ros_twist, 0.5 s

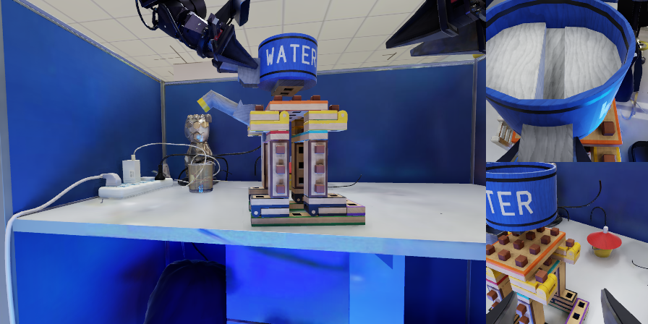R 258 -248 264, 88 46 -12, 47 -88 0, 56. L 386 -37 290, 5 -86 -51, -100 -5 -1, 30. Camera -54 -23 124, 100 1 -4, 1 -100 -1

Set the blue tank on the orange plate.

right_twist: {linear: {x: 0.000, y: 0.002, z: 0.000}, angular: {x: 0.00, y: 0.00, z: 0.00}}
right_gripper: {position: 0.057}
left_twist: {linear: {x: -0.004, y: 0.000, z: -0.029}, angular: {x: 0.00, y: 0.01, z: -0.02}}
left_gripper: {position: 0.015}
